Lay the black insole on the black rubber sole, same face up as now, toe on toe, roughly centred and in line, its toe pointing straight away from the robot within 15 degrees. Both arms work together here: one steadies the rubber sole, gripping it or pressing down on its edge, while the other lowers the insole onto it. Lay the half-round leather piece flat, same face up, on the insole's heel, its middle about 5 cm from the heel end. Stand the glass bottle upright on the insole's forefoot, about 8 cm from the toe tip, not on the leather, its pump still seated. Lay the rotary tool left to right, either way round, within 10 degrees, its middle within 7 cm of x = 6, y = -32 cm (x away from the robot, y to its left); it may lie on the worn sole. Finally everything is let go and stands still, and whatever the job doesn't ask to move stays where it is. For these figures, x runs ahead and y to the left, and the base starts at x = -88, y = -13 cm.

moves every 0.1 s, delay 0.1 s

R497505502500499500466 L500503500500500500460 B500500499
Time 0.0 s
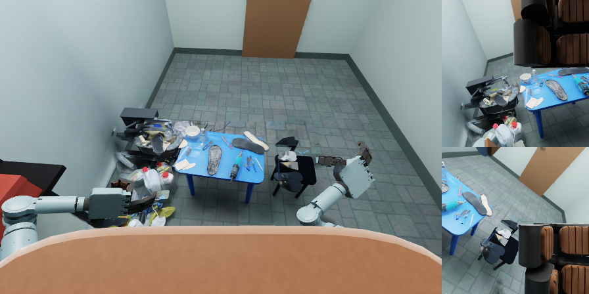C552 R607654353477570568403491477145e598624256 L404674330466544584594511532147e388629247 E500552

R494511503500498501465 L500505500500500499460
R493513503500497501500 L500506501
R494513503 L501506501
R494513503499498500500 L501505500
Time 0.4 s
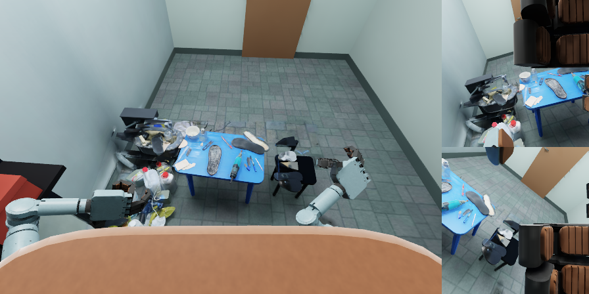C552 R606659355475570567404491474107e596624257 L404678330466544583594511532103e388629247 E500552

R493513503499497500500 L500505500
R493513502500498501500 L500506501
R494510502500498501500 L500505501
R494511502 L501504501
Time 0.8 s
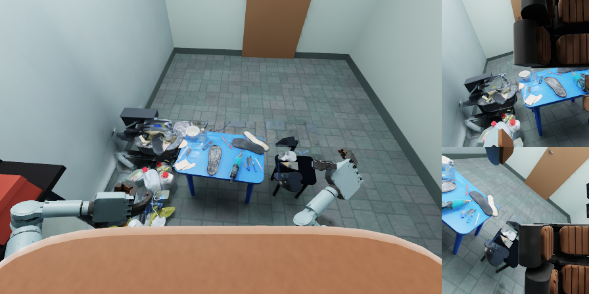C552 R603664356472570566405491470107e591623259 L404681330467544583594511532103e388629248 E500552

R494512503499498500500 L501505501
R492512503499497500500 L500505500
R493512503500498501500 L500505500
R493512503500498500500 L501506501
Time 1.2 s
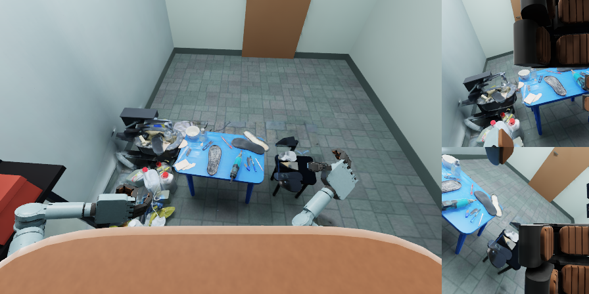C552 R600669358470570564406491466107e584622262 L404684329467544583594511532103e388629248 E500552

R492512503499497500500 L501506502
R492512503 L500505501
R494512502500498501500 L500505501
R494513502 L500506501
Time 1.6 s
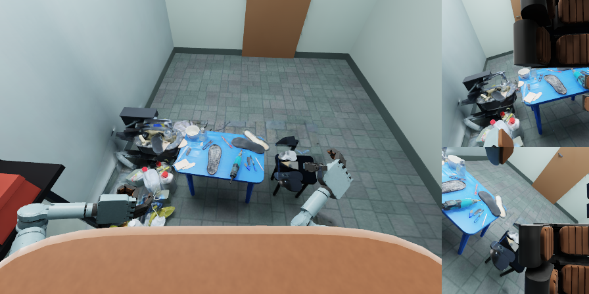C552 R597671360467571562408491462107e578619264 L405685330467544583594511532104e388629248 E500552

R494513503500498500500e506518498 L500506501
R493514503e508519497 L500508501
R495512504501498501500 L501507501
R493514503500497501500 L501507501
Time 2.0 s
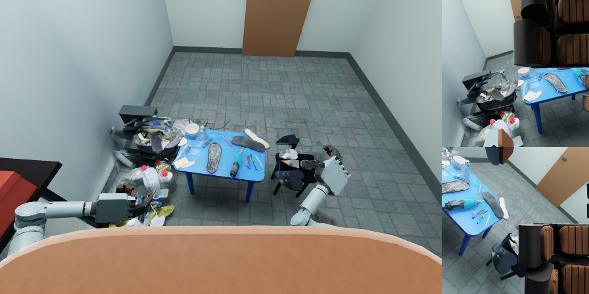C552 R595669362465570562409491459107e578619265 L404683330466544583594511532104e388628248 E500552

R494514503500497501500 L500507501
R494514503 L500507501
R494513502500498500500 L500506501
R494512502 L500506501
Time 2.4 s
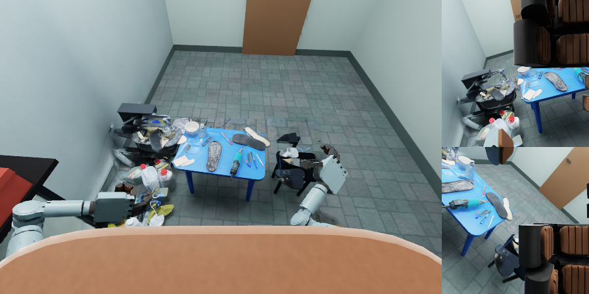C552 R592670363462571560411491455108e578619265 L404681330466544583594511532104e388629248 E500552

R494512503500498500500e505515499 L501505501
R493514503500497501500e508518498 L501507501
R494514503 L500507501
R493514503500498501500 L500507501
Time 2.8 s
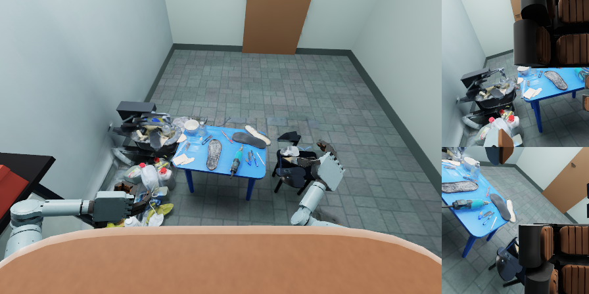C552 R590669366461571559413491452108e578618265 L404679330466544583594511532104e388628248 E500552

R493514503500497501500 L500508501
R494514503500498501500 L500507500
R495512503500498501500 L500506501
R494512502500498501500 L501506501
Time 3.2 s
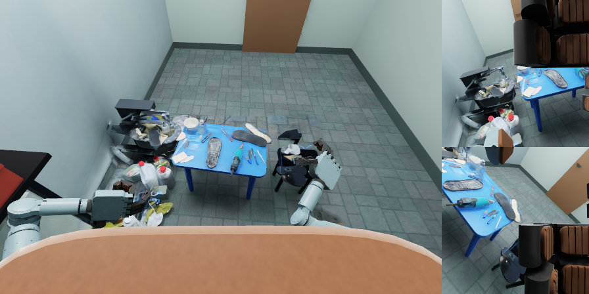C552 R587669367458571557415491448108e578619266 L404678330466544583594511532104e388629248 E500552

R494512503500498500500e506516499 L501506501
R493514503500497500500e508519499 L500508501
R494514503 L500507501
R494514503500498501500 L500507500
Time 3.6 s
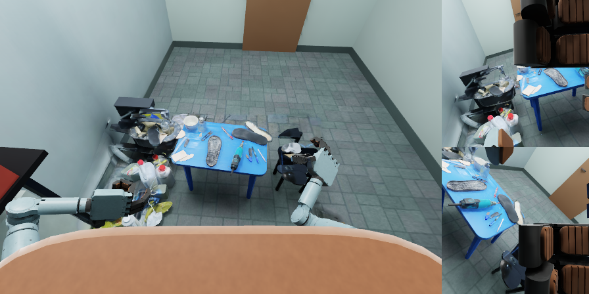C552 R585667369456571556417491445108e579618266 L404675330466544583594511532104e388628248 E500552

R493514503500497501500 L500507500
R494514503500498501500 L501507501
R495512502500498501500 L501506501
R494512502 L500506501
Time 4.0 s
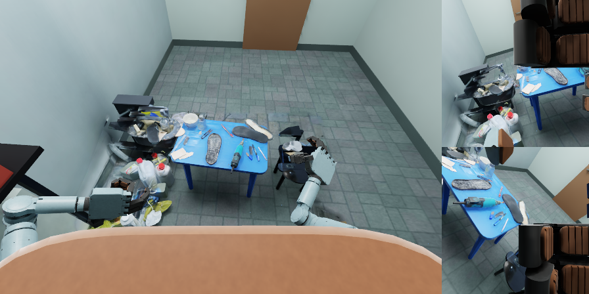C552 R582668370453571553419491442108e579618267 L404674330466544583594511532104e388629247 E500552

R493512504500498500500e505516500 L500506501
R493514504500497501500e509518500 L500508501
R494514503500498501500 L500507500
R494514503500498501500 L501507500
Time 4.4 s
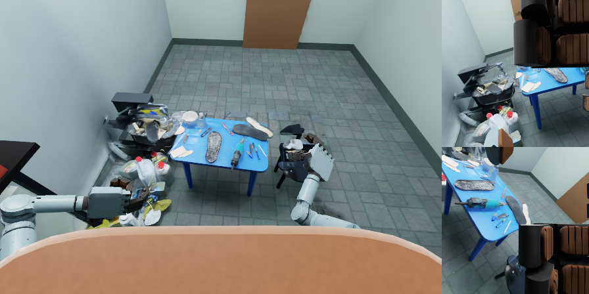C552 R580667372452571552421491439108e579617268 L404671330466544583594511532104e388629247 E500552

R493514503500497501500 L501507501
R493513503 L500507501
R494512503500498501500 L500506500
R494512503 L500506500
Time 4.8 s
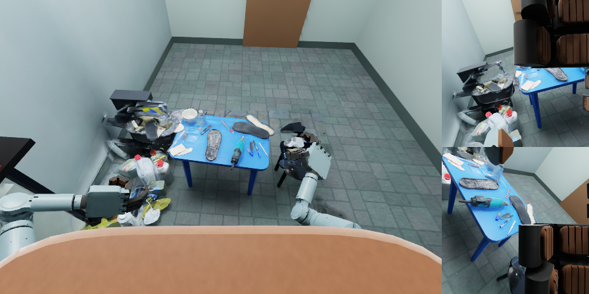C552 R577666374450571550424491436108e579617268 L404669330466544583594511532104e387629248 E500552

R494513503500498501500 L500507501
R494514503500497501500 L501508501
R494513503500497500500 L501507500
R493513503500498501500 L500507500
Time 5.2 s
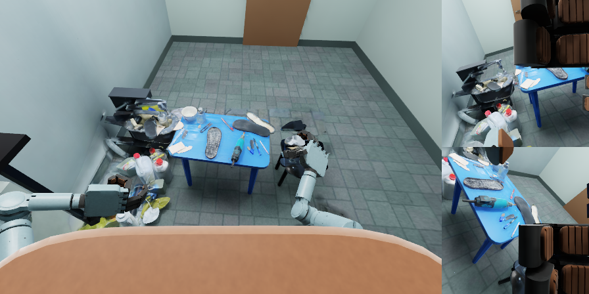C552 R575665376448571547426491433108e579617269 L404667330466544583594511532104e387629248 E500552

R493514503500498501500 L500508501
R493514503500497501500 L500508501
R495512503 L500506500
R495512503500498501500 L500506500
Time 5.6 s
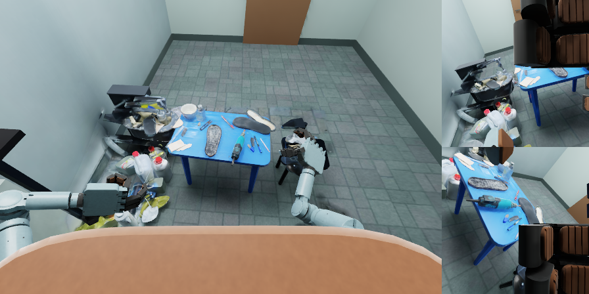C552 R572664378446571546429491430108e580616270 L404665330466544583594511532104e387629248 E500552

R493513503500498501500 L501507500
R493513503499498500500 L501507500
R494513503500497500500 L500507501
R494513503500497501500 L500507501
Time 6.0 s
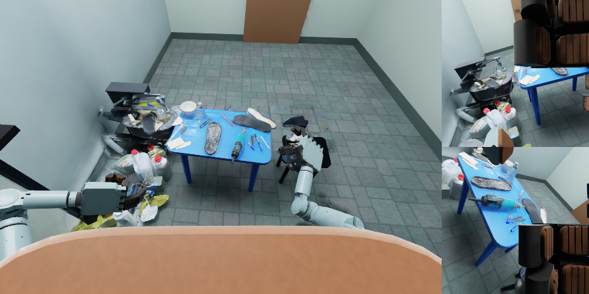C552 R569663379444571543432491427108e580616271 L404663330466544583594511532104e387629248 E500552

R494514504 L500508500
R493513504500498501500 L500507500
R493512503 L501506501
R494512503500498501500 L501506500
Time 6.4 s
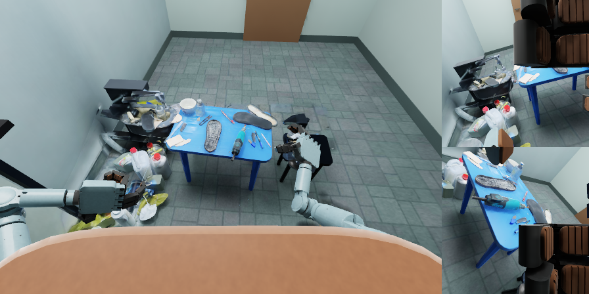C552 R567662381443571541434490425108e580615272 L404660330466544583594511533104e387629249 E500552

R494513503500497501500 L500507500
R494513503500497501500 L500508500
R493513503 L500508500
R493513503500498500500 L500508500
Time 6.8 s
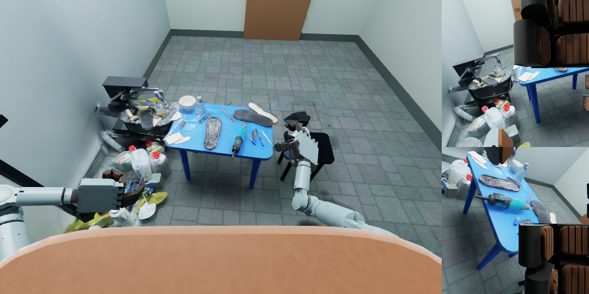C552 R565661383441571539437490423108e581614273 L404658330466544583594511533104e387628249 E500552

R493514503500497501500 L500507501
R494514504500497501500 L501507501
R494512503 L501507500
R494511503500498501500 L500506500
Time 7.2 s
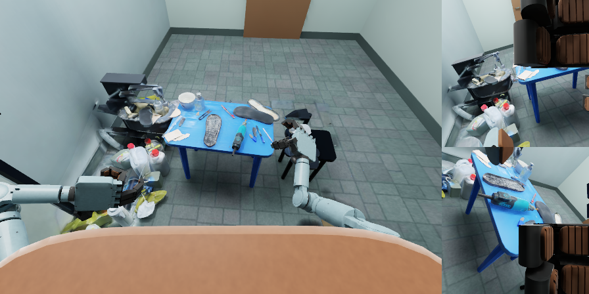C552 R562659385440571537441491420108e581614274 L404655330466544583594511533104e387628250 E500552

R494512503 L500506500
R494512502500498501500 L500506500
R495511502 L500506500
R495509502499499500500 L500505500
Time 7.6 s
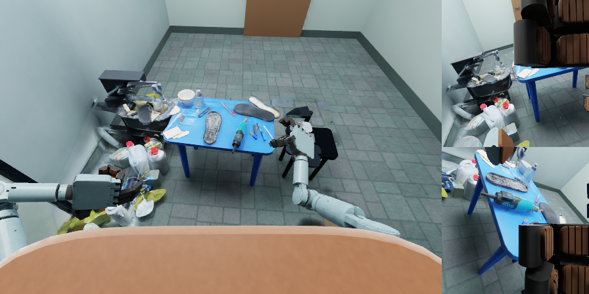C552 R560658386438570535443490418108e580612275 L404652330466544583594510533104e387628251 E500552

R495508502499498500500 L500505500
R495507502e494505502 L501503500
R496508502500499501500e495508502 L500503500
R496507501 L500503500
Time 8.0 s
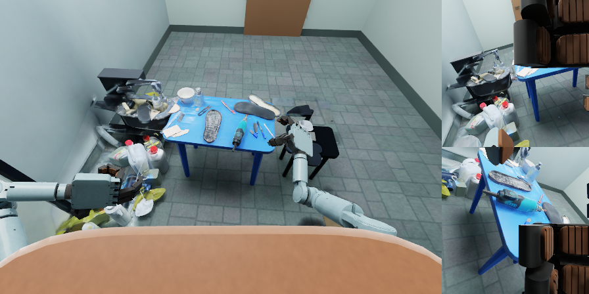C552 R558658387438571533445490417108e578611276 L404651330466544583594510533104e387628251 E500552

R497506501500499501500 L500502500
R497505501 L500502500
R498503500499499501500 L501501500
R498502499
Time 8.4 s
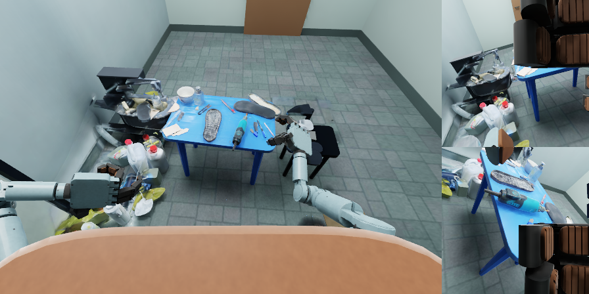C552 R557658388437571530447489416108e578611277 L404650330466544583594510533104e387628252 E500552

hold
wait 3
R498502500e500500500
R495504501498499499500e500500501
R491506502496498497500e501500501
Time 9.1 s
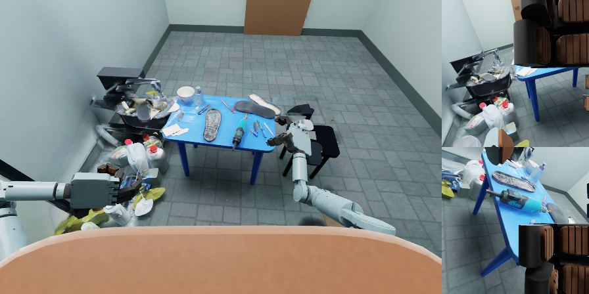C552 R556659388437572529448488416108e578611277 L404650330466544583594510533104e387628252 E500552

R486508502494497497500e501499502
R481511501492496496500e501499502
R476513500491494494500e501499502
R472514497489491494500e501498502
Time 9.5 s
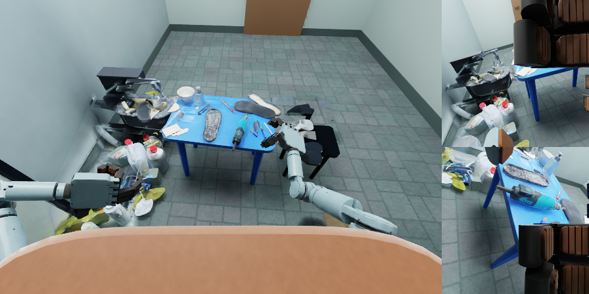C552 R548664388442580515452482414108e578610279 L404650330466544583594510532104e387628252 E500552

R466515493488489493500e504499502
R463516488489487491500e500497503
R459516482488484489500e502496505
R457515475488481488500e505496506
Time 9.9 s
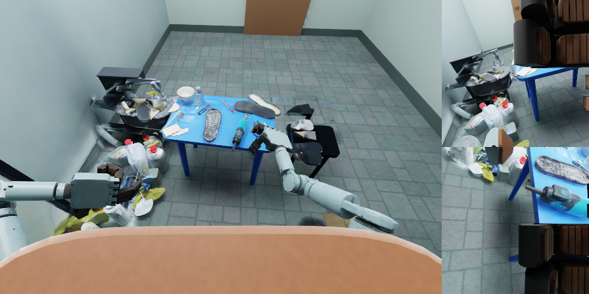C552 R532672383455588488467471410108e579608281 L404650330466544583594510532104e387628252 E500552

R454514468489478487500e505495507
R457514461489475486500e505494508
R458512453490471486500e505494508
R461508448492470486500e504495507
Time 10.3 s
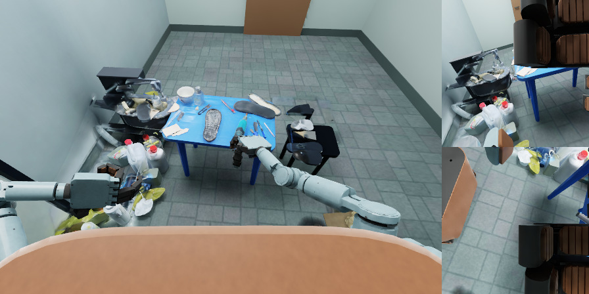C552 R513678366485591460495459409108e581606284 L404650330466544583594510532104e387628252 E500552

R466507444494468486500e503495506
R471504440495466488500e504494507
R480502438497464488500e504495507
R487501438498463489500e504496504
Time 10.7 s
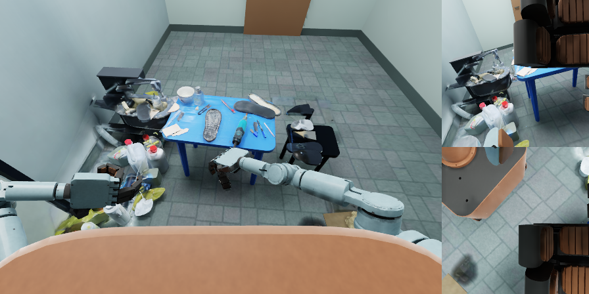C552 R502680340530586460532451419108e583603287 L404650330466544583594510532104e387628252 E500552

R489498437497464492500e503495506
R496498439500464493500e503495506
R500495442500465495500e504495506
R505495445500466496500e503495505
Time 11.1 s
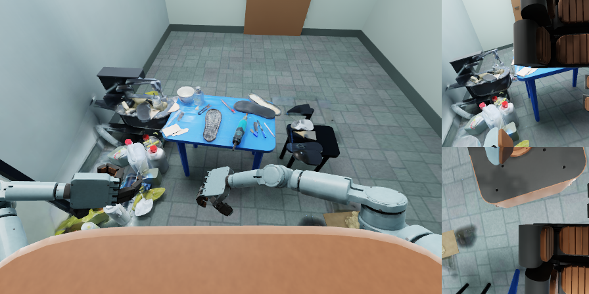C552 R499679313556581483565444449108e584601289 L404650330466544583594510532104e387628252 E500552

R507493450500468498500e503496504
R508493454499470499500e502496504
R509493459499473501500e502496504
R510493465499477501500e503497503
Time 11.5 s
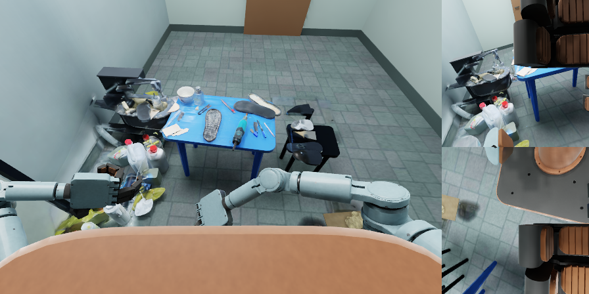C552 R502676293559580511581443484108e585599291 L404650330466544583594510532104e387628252 E500552

R510494471499480501500e502498502
R507495477499484502500e501498502
R505496484499490501500e501499502
R504498491499495500500e501500501
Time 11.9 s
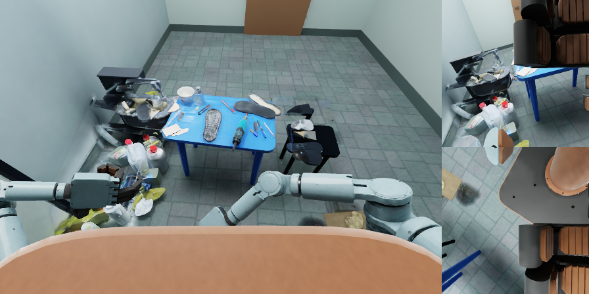C552 R505673282553581524583445505108e586598291 L404650330466544583594510532104e387628252 E500552

R501500497e501500500
hold
hold
hold
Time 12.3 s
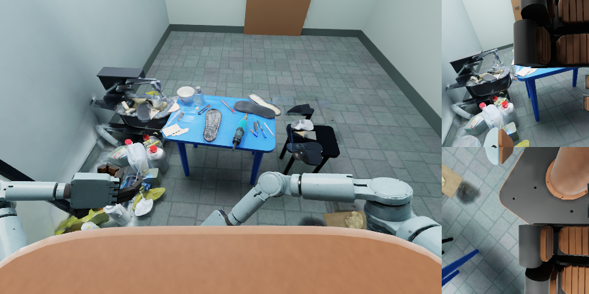C552 R506673282552581525583445506108e586598292 L404650330466544583594510532104e387628252 E500552

hold
L501500501e501501499
L504498506502498498500e504502498
L508495512505495495500e510503497
L512492518506492492500e515503496
L514489523507490490500e518503496
L514487525508488488500e522503495
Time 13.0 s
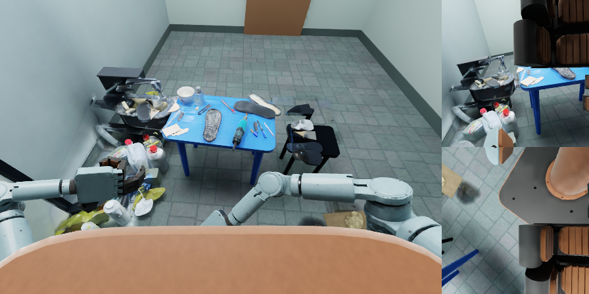C552 R506673282552582525583445506108e586598292 L409646339461540583590497543104e393629251 E500552

L512485528508485486500e525503494
L509483529508483485500e528502494
L504483528507481483500e531500494
L499485527505479482500e532499494
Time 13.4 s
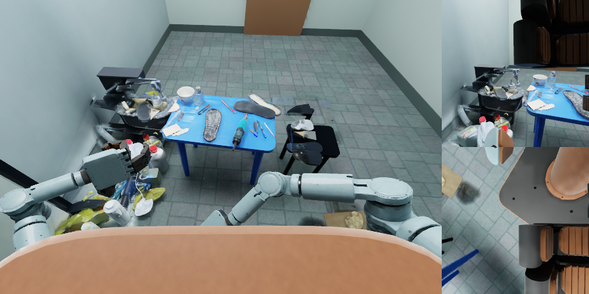C552 R506673282552582525583445506108e586598292 L412638352449540576572471563104e404629248 E500552

L493488525504477481500e534497494
L488493520502476481500e535495494
L483500515499475481500e534493494
L481507510497475480500e534491494
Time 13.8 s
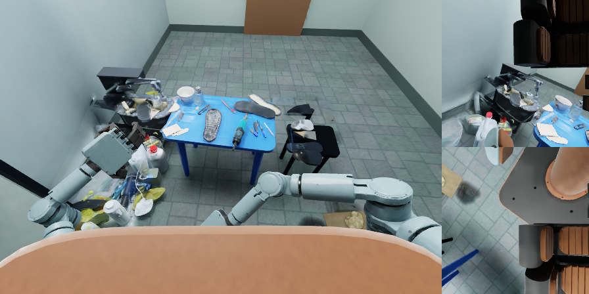C552 R506673282552582525583445506108e586598292 L406635361437554556533453582104e419627246 E500552

L482515504495475480500e533490495
L483522499493477481500e531488496
L487527493491478481500e529487497
L490531489490479483500e527486497
